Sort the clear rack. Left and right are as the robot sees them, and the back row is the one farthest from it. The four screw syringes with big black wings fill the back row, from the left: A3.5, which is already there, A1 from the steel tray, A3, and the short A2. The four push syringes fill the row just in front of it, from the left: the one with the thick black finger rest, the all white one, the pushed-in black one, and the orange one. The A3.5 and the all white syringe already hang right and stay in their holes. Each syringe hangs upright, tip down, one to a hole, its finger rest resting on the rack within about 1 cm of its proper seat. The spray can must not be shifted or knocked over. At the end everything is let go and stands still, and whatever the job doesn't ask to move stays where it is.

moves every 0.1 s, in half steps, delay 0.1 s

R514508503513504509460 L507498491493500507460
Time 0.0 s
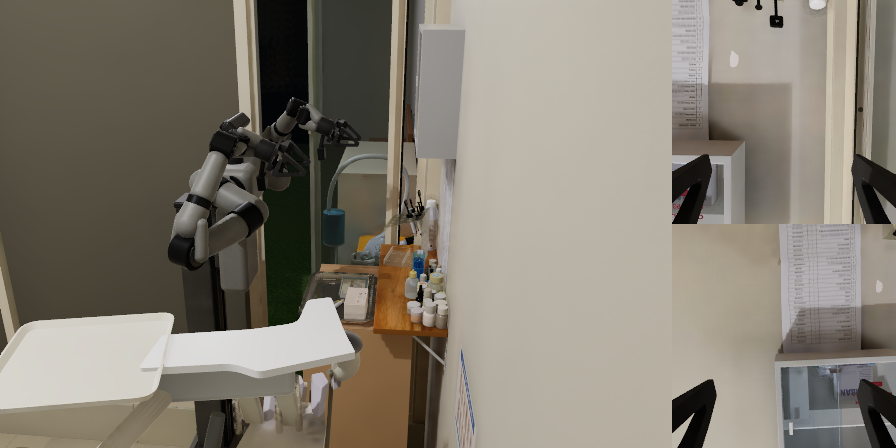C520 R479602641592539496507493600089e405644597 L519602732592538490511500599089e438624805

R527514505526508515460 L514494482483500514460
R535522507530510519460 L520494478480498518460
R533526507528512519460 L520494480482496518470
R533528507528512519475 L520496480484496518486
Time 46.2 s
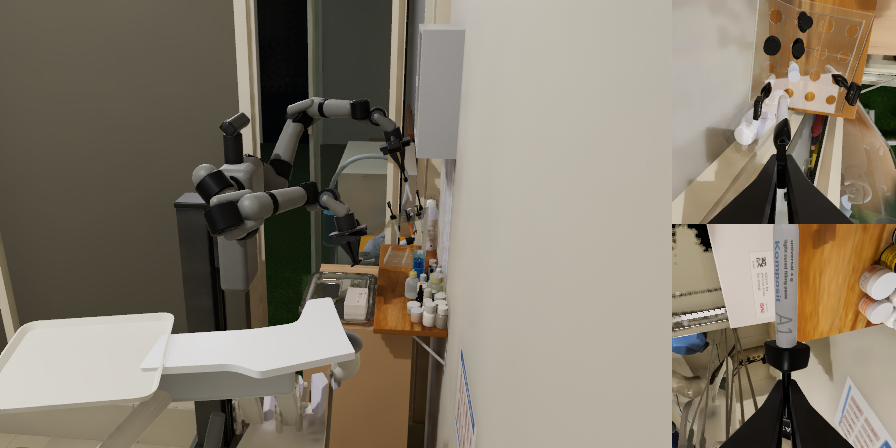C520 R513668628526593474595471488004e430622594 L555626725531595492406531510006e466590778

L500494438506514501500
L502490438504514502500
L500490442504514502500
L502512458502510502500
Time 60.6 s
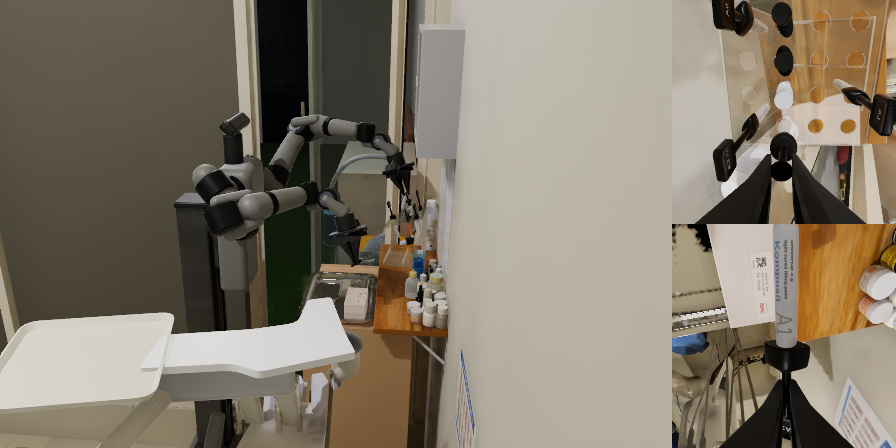C520 R513668628526593474595471488004e430622594 L559648728532592477411537525013e467605788

L506514499
L506514499
L506512501
L506510501
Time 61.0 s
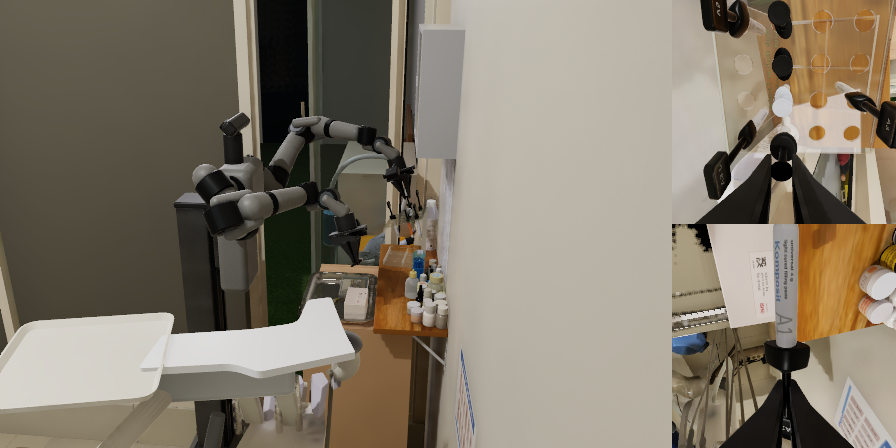C520 R513668628526593474595471488004e430622594 L559651727532592477411537526013e468605787

L504504502
L504500502
L502498502
hold
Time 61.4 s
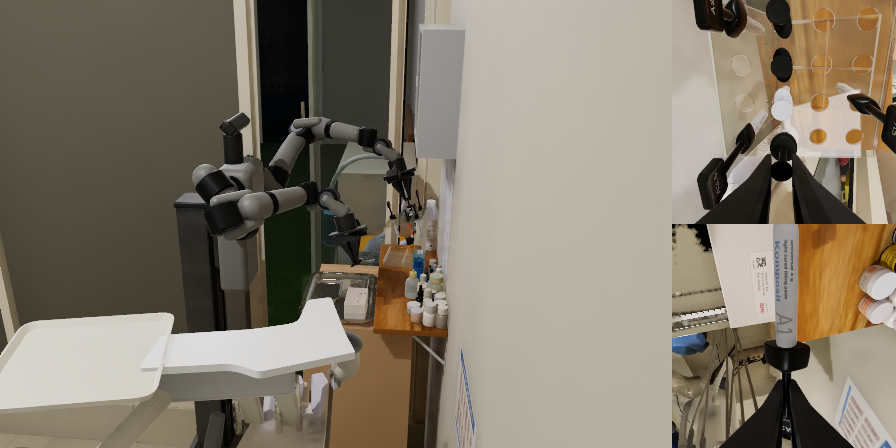C520 R513668628526593474595471488004e430622594 L560652727532592477411537526013e468606787

L502498502
hold
L502498502
hold
L504498504
L507500505
L506506501
L504514498
L502512498
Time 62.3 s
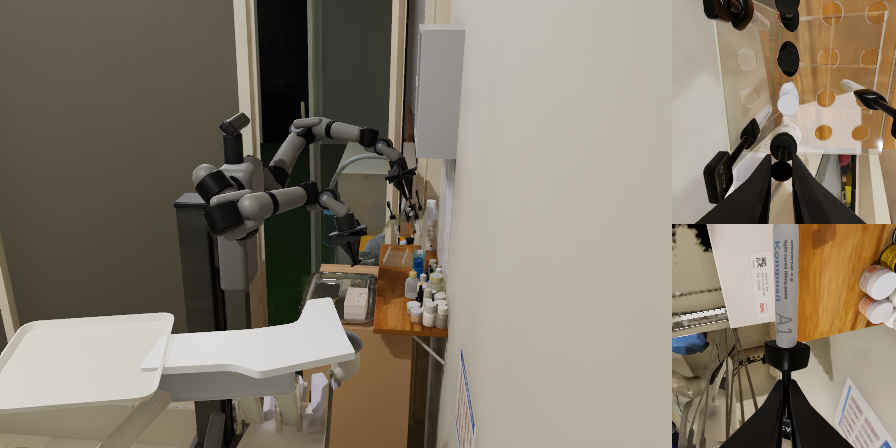C520 R513668628526593474595471488004e430622594 L561653728532592477411537525013e468606787

L502512500
L502512498
L502510498500500500514e502490496
L500504500500500500508e500488498
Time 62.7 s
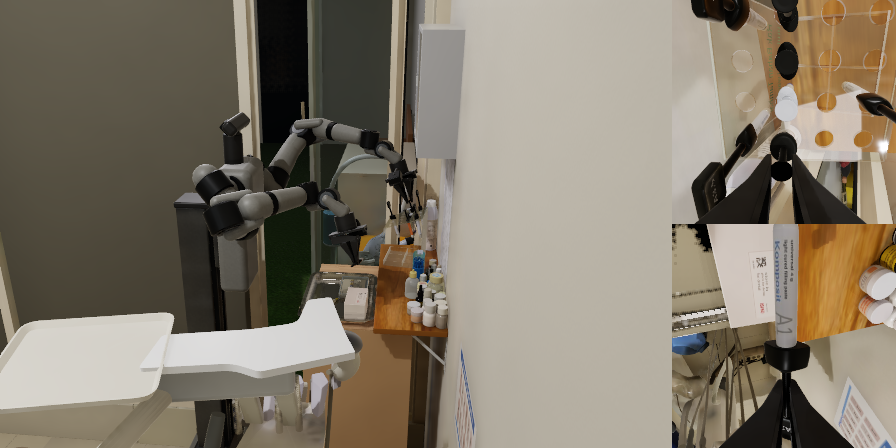C520 R513668628526593474595471488004e430622594 L562655728532592477411537525015e469607787

L498496496
L495490488
L495494490
L495496490
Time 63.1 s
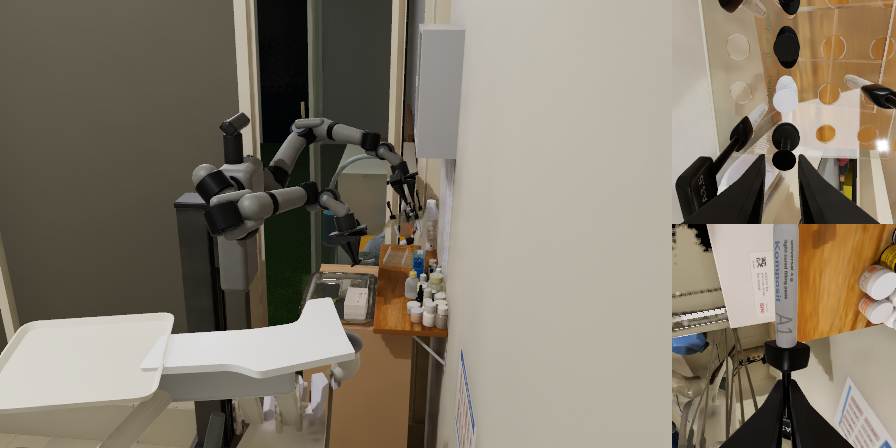C520 R513668628526593474595471488004e430622594 L562656729532592478410537524020e469606786

L495496494
L498496496
hold
hold
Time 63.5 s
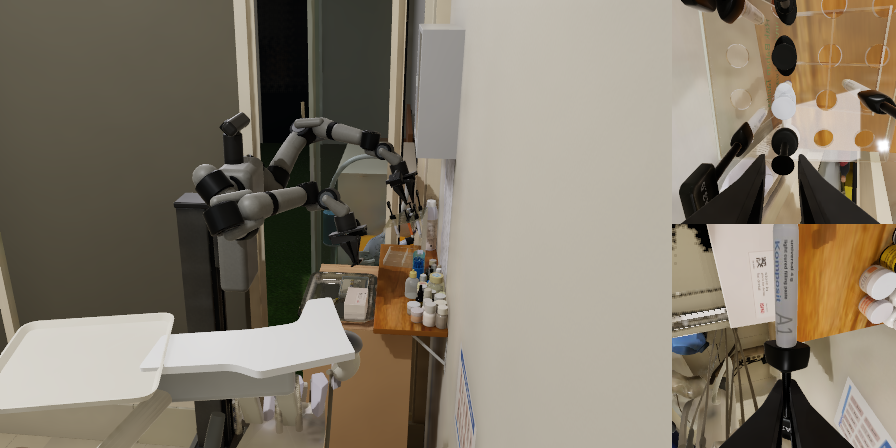C520 R513668628526593474595471488004e430621594 L562656728532592478410537525020e469605786

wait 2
R520486502487490495500 L496484500
R541474504477480488500 L492468501
R549466511470476485500 L486452501
R550464513472476485500 L484446506
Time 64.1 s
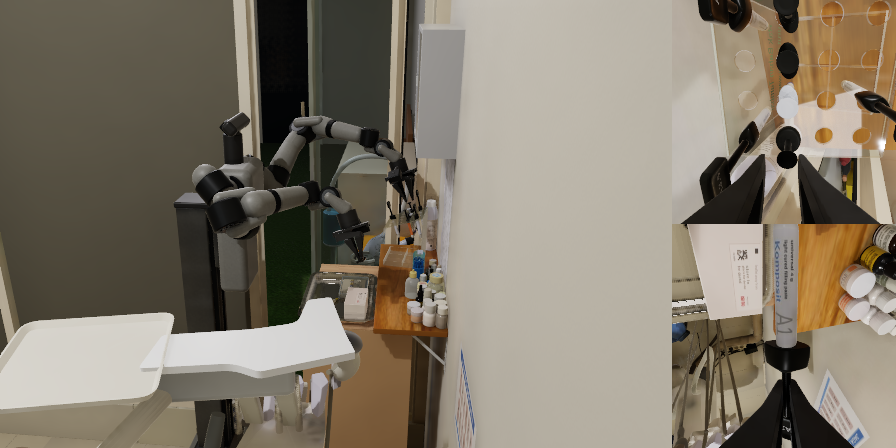C520 R517664628532589468594465499004e432619594 L561652727532592477411537526020e468604786

R548464517471474487500 L483446508
R546464517470474485500 L482446506
R544462522470474485500 L482448498
R541464526471476487500 L483448494500496502500
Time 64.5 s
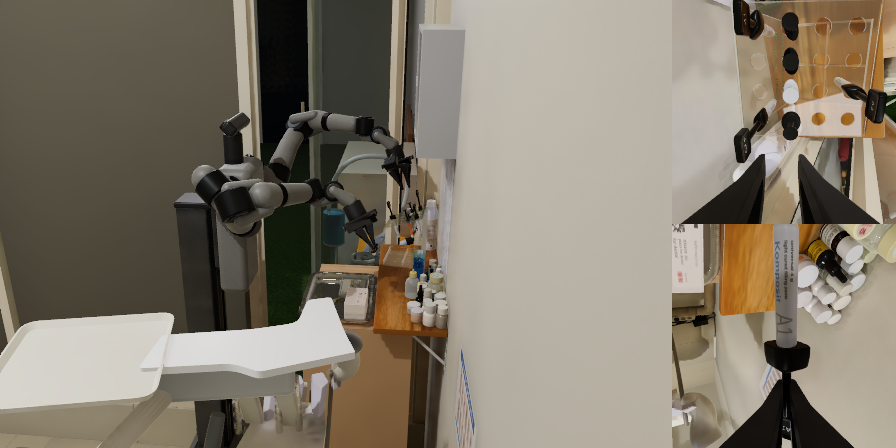C520 R527657631548577458588458523004e437613597 L558641727532592477411538526020e465601787

R539464530471476487500 L483450488500496504500
R540464534469474487500 L486452483500496504500
R536464537469474487500e524488514 L488452479500496504500
R534466539469476487500e522492514 L488450479
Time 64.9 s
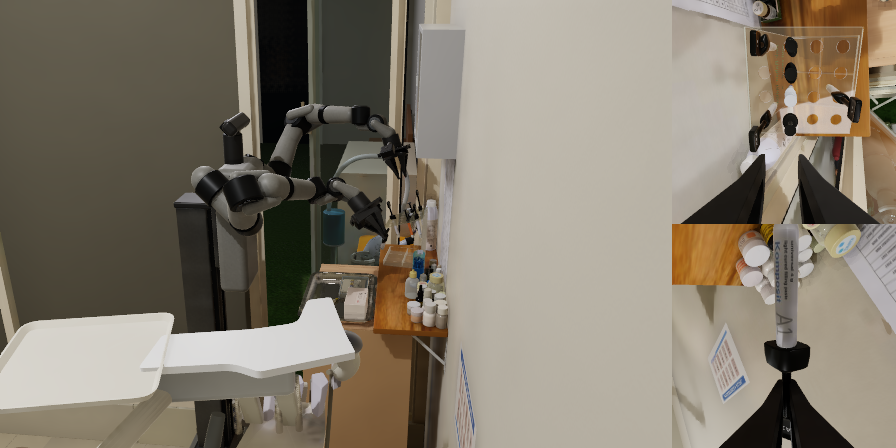C520 R535649637563562452577457547004e442607600 L554631724530593477410535524020e464596785

R528472539471478489500 L486450477500496502500
R524476542471478491500 L485452475498494504500
R525474546469478489500 L487456471500494504500
R525468550469476487500 L487460469
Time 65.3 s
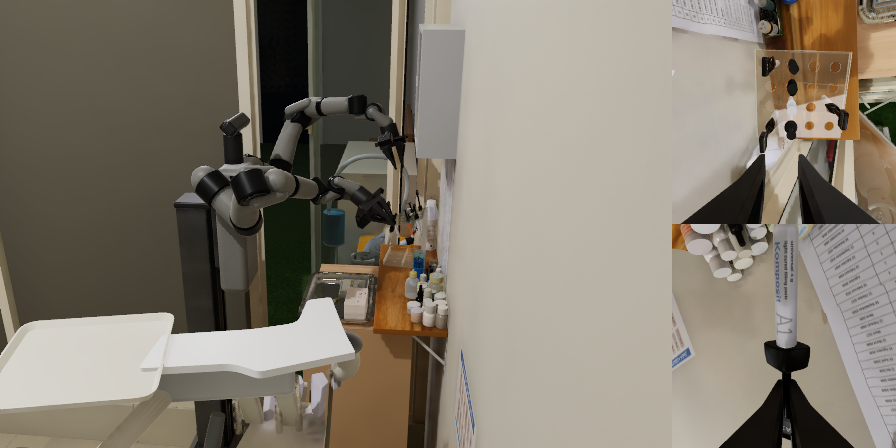C520 R541643645575546452565463566004e446604603 L550622719529593477408533522020e464591781

R522470556469476487500e524494518 L484464463500496504500
R520470554468478485500e524500516 L484468461498496504500
R516478555469480487500 L486472457500496504500
R514484555469482489500 L485476455
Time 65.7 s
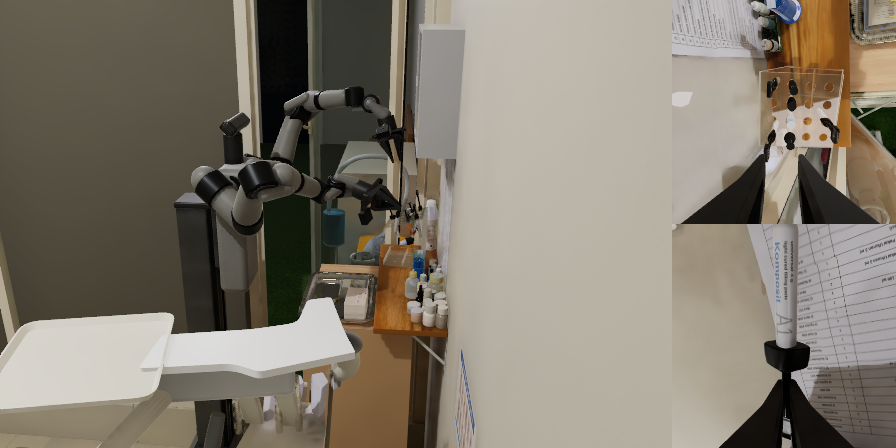C520 R545635657587525458548473584004e451600608 L547615711527594477407532521020e465585776

R512484555469482489500 L485476453500496504500
R510474557466482485500e522496520 L485476455
R506474560466482483500e522506516 L485476455500496504500
R504482560470484485500 L485478453
